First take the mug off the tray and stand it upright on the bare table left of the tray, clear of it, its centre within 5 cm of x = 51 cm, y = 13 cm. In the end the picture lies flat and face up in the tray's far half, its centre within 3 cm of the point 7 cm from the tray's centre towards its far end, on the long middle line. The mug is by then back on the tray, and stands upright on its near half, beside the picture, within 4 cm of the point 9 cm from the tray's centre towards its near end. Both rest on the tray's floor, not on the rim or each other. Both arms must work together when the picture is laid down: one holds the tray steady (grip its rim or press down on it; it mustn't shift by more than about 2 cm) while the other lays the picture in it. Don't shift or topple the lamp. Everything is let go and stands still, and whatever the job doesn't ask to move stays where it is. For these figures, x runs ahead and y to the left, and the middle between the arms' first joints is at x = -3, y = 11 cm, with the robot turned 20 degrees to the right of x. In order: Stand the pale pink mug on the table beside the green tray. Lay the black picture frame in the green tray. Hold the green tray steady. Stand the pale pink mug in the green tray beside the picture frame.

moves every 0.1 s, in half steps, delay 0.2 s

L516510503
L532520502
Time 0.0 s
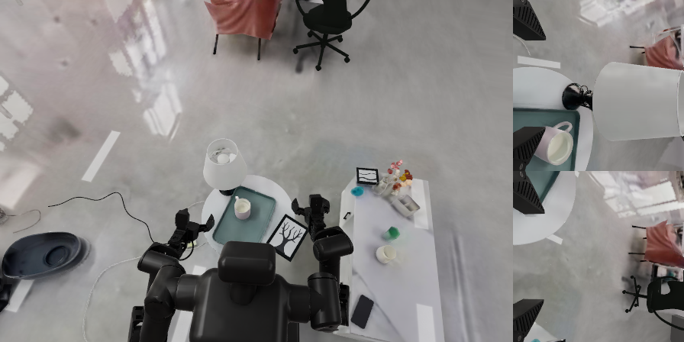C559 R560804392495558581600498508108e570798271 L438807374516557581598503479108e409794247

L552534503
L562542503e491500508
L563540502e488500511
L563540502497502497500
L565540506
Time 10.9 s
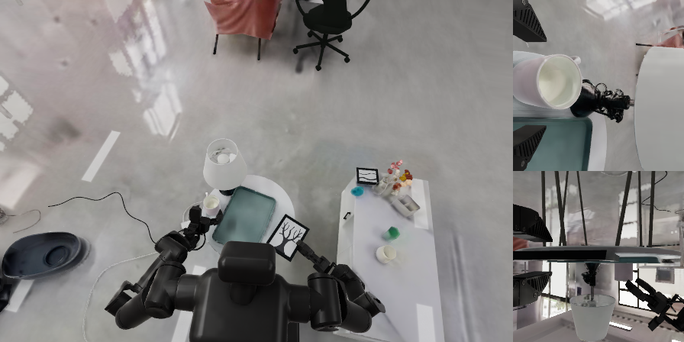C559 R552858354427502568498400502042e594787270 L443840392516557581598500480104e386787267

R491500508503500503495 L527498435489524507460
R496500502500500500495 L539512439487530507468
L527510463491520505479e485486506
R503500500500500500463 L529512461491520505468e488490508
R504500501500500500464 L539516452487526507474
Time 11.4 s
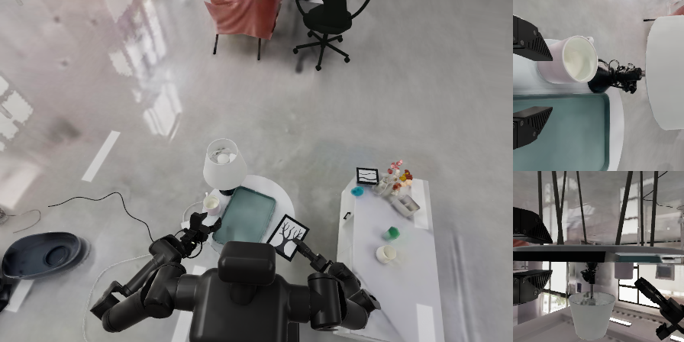C559 R549858356427500568499400500037e592788273 L449839378527564572593502464061e379779265

R503500500500500500473 L530514463491520505481
R500500500499500502490 L532510467492522507470
R500500500499500502489 L540516453488528508476
R500500500500500500489 L529508467491522505482
L527518476493518502490
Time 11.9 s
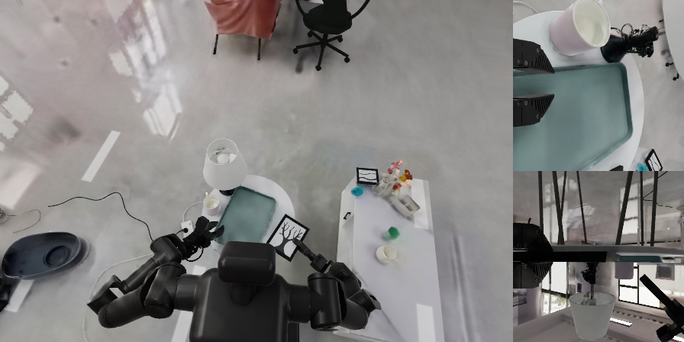C559 R550858356427500568500400500012e592788273 L457843367537572559584502446023e376777268

L529530474493518505494
L519526479493512505500
L510526498497506503494
L505532507
L507536503
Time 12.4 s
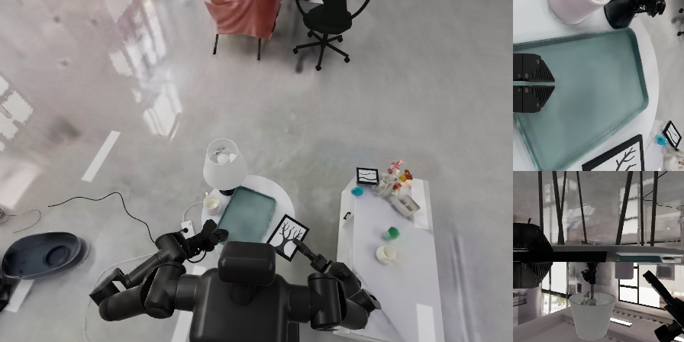C559 R550858356427500568500400500012e592788273 L464847361543576549575500434003e376777274

L506526502
L502522504
L501518506
L499518504
L501516506
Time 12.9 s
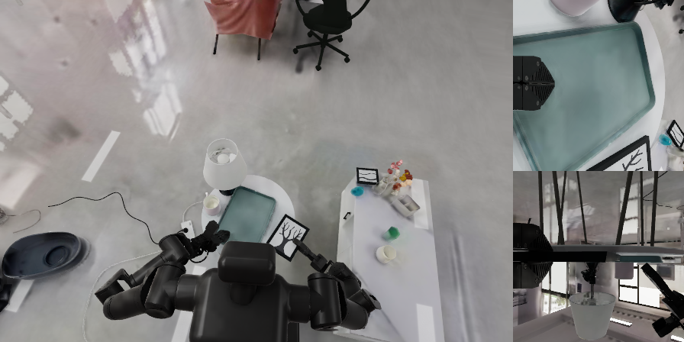C559 R550858356427500568500400500012e592788273 L466853362543576549575501434000e378780274

L499518504
L500514503
L497512500
L497506503
L496504502
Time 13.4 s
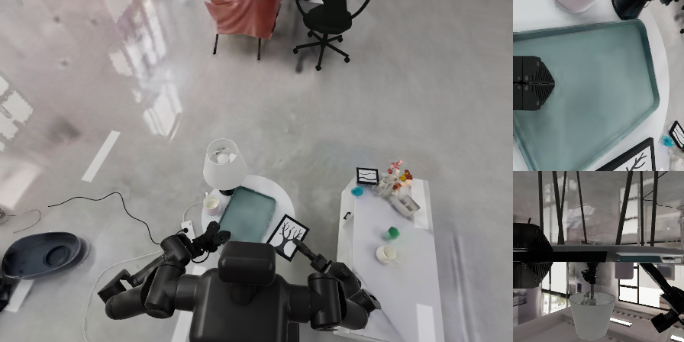C559 R550858356427500568500400500012e592788273 L467857362543576549575501434000e379782275

L497504500
L497504500
L497504500
L497504500
L497502500
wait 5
R500488500 L497504500
R500478500 L497504500
R498456506 L498504499
R493442512500498500490 L498504499
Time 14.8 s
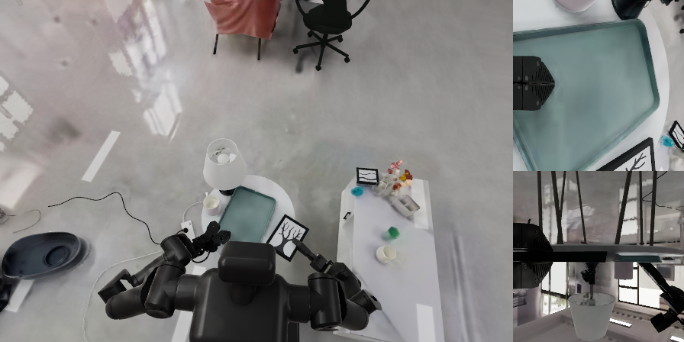C559 R549858356427501568499400500012e593788272 L467857363543576549575501434000e380782275

R474444526500496497490 L498504499
R460454537498494493490 L498504499
R465464531498494496490 L498504499
R467472535500494497490 L498504499
R456482545498494493490 L498504499
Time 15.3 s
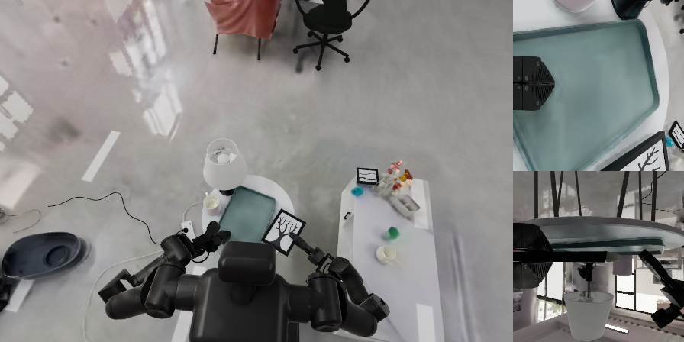C559 R543848361425505566495400503012e598784267 L467857363543576549575501434000e380782275

R446474554498494493490 L498504499
R442474553498492496490 L498504499
R441478550498492496490 L498504499
R441480550498492493490 L498504499
R438482548498492493490 L498504499
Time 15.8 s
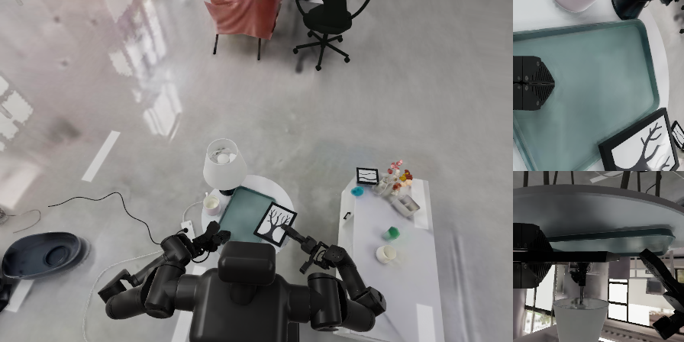C559 R532845371422513562488401506012e597784272 L467857363543576549575501434000e380782275

R434482547499492494490 L498504499
R434486544498492496490 L498504499
R435490543498492496490 L498504499
R438492542499494494490 L498504499
R444492537499494494490 L498504499
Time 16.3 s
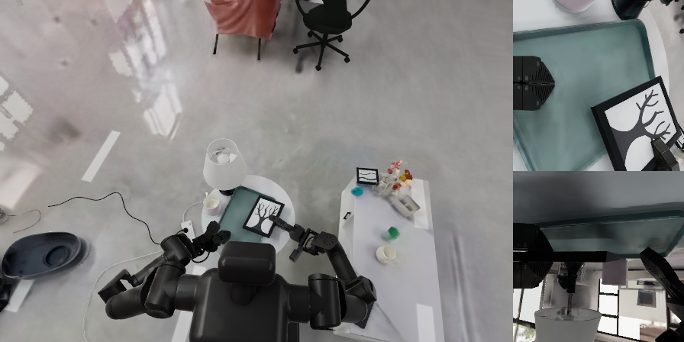C559 R517844382420521556480402509012e592787281 L467857363543576549575501434000e380782275

R461492525 L498504499
R471496520500496500490 L498504499
R472504516498498499490 L498504499
R472504516500498497490 L498504499
R476500514 L498504499
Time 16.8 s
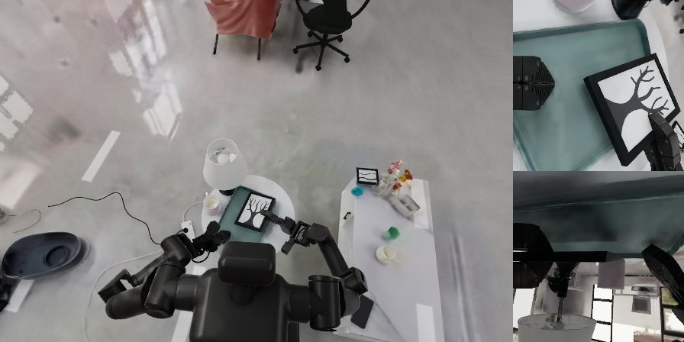C559 R507844388419525553476403510012e586789289 L467857363543576549575501434000e380782275

R483500515501498498490 L498504499
R484498513 L498504499
R486500512 L498504499
R485502509 L498504499
R487504507500500500490 L498504499
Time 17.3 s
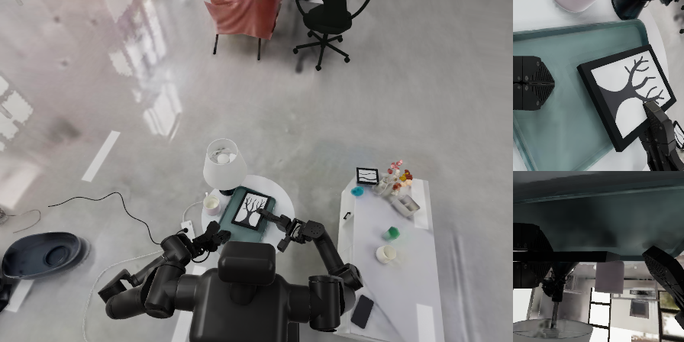C559 R502846390419527551474404510012e583790293 L467857363543576549575501434000e380782275

R489500507 L498504499
R495496506 L498504499
R498494506 L498504499
R499494504 L497504497
R499494504 L497504497
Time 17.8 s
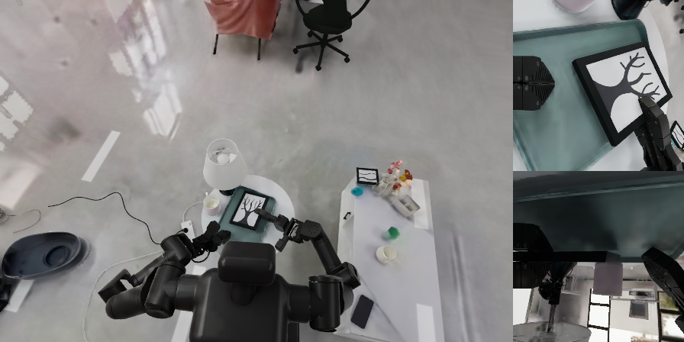C559 R500847391419528551474404510012e581790294 L467857363543576549575501434000e380782275

R499494504 L498504499
R499496504 L498504499
R499496502 L498504499
L497504497
L497504497
L498504499
L498504499
R499506504 L497504497
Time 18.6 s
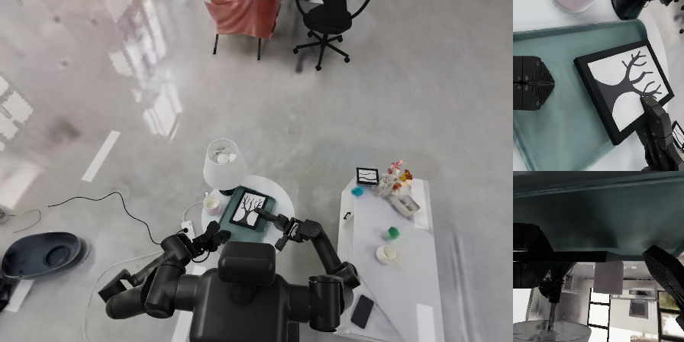C559 R500847391418527551474404510012e581790294 L467857363543576549575501434000e380782275

R497512507 L497504497
R494516508 L498504499
R491514508 L498504499
R492506507498500496517 L497504497
R493496505497500495517 L497504497
R493490502498500490523 L498504499
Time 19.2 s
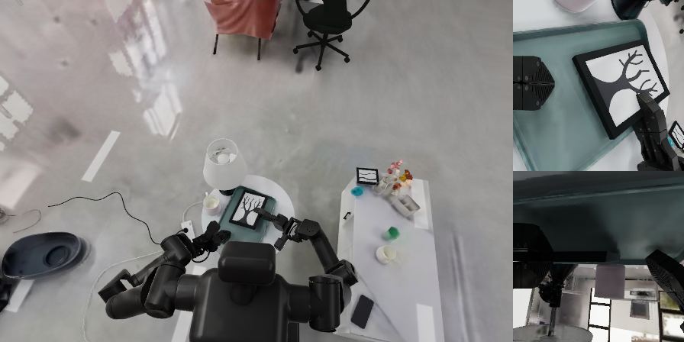C559 R499850393419528551474404510012e579790296 L467857363543576549575501434000e380782275

R497496500495500483514 L498504499
R501504498490500474512 L497504497
R505512497488500467507 L497504497
R513510493490500474500 L498504499
R520508491494500482500 L498504499
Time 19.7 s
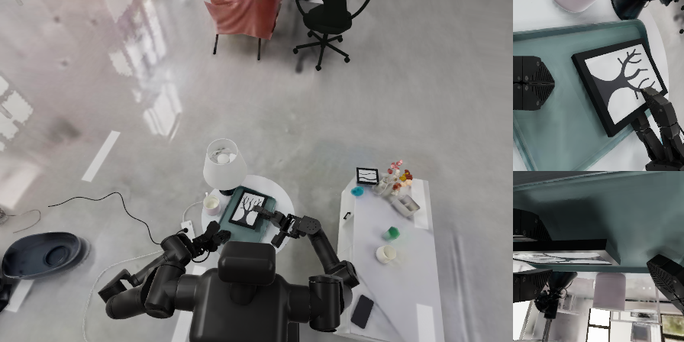C559 R498850394425543549459410517037e581790295 L467857363543576549575501434000e380782275

R530510488494500488500 L497504497
R533506485496500492500 L497504497
R537504483498500493500 L498504499
R538502482 L498504499
R543486481498498496505 L497504497
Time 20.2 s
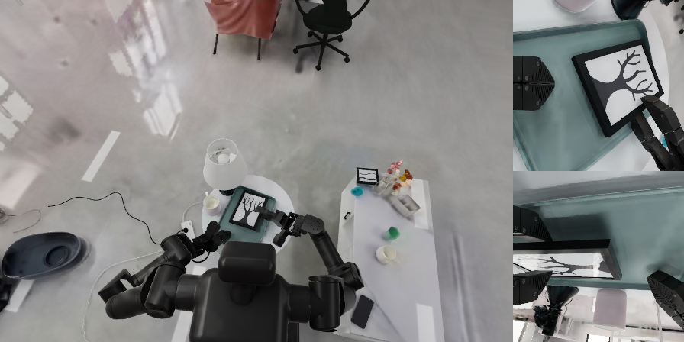C559 R504851392431555547448417521040e585789292 L467857363543576549575501434000e380782275

R548470479500498497505 L497504497
R553458481500500497534 L498504499
R554458477500500497532 L498504499
R537474483500500497524 L497504497
R537474483500498497540 L497504497
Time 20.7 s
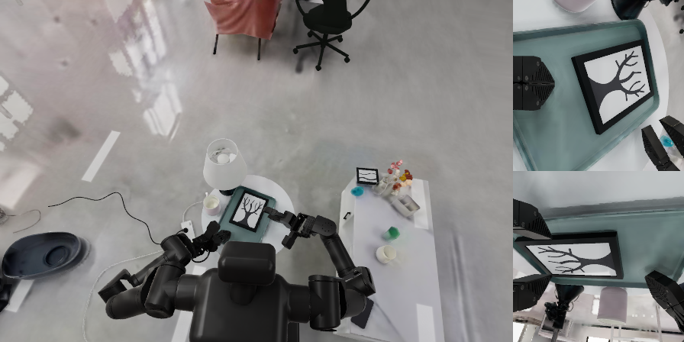C559 R514843388431556547448418521059e593785288 L467857363543576549575501434000e380782275

R541460481498498499535 L498504499
R543464488500500497527 L498504499
R532474489500500497512 L497504497
R527478486 L497504497
R522488492 L493490499499502502523
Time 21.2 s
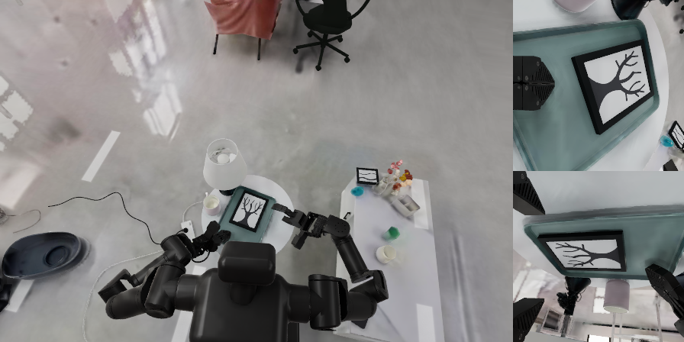C559 R523833385431556547447418521107e601780283 L467857363543576549575501434000e380782275

R512502494 L487476503499502502523
R502508494 L481450508500500500540
R502508494 L482426513503500497532
R502508494 L482432513503500500522
R501508496 L476436517504498498525
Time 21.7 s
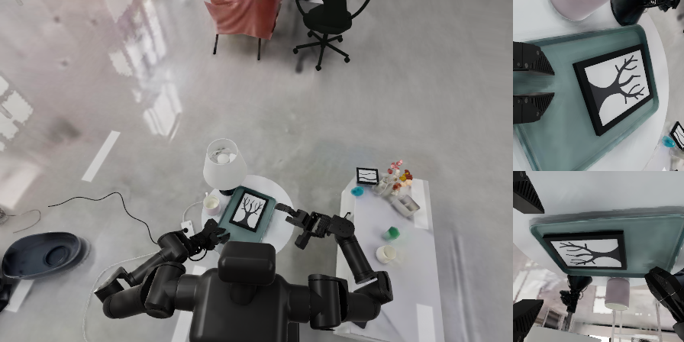C559 R526830384432556547447418521108e603778282 L463852363542577547575500434030e377779276

R503506497 L474434520505494497518
R501504498 L478450518506494499513
L478466521510486498518
L472476529512478494515
L468482533513472490524
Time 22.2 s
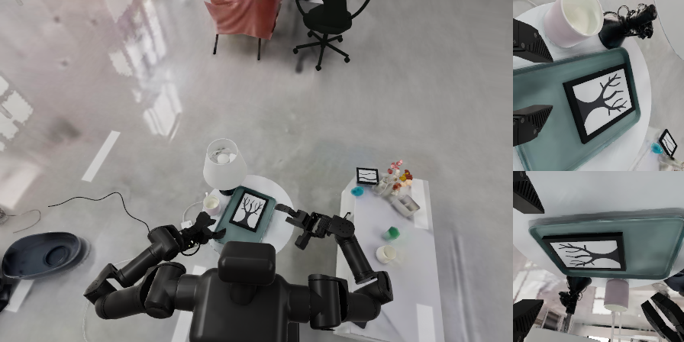C559 R526830384432556547447418521108e603778282 L456839368540576552578502437061e373773274

L466486536516468490518e527526444
L462490534515468491525e533530447
L469490529512472492518
L477490522509480495512
L483492517508484496513
